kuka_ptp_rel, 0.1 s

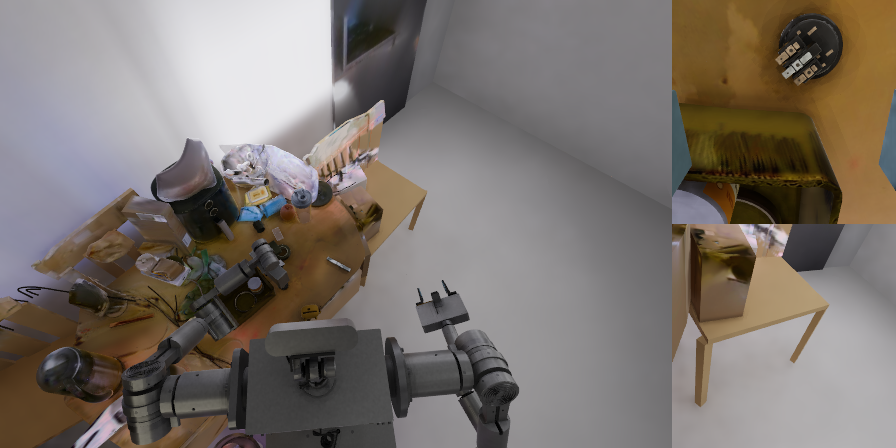R joints 58 -84 71 119 -47 -27 -153, 310 -406 161, 93 1 -38, 14 -94 30, 82. L joints -128 -98 148 -77 -28 103 -14, 428 172 90, 1 -1 -100, -73 -68 0, 66. Camera -88 -36 1335, 51 -3 -86, -8 -100 -1

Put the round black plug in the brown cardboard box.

L: PTP_REL {A1 0.47, A2 -0.40, A3 0.08, A4 1.41, A5 0.57, A6 -1.07, A7 0.08}
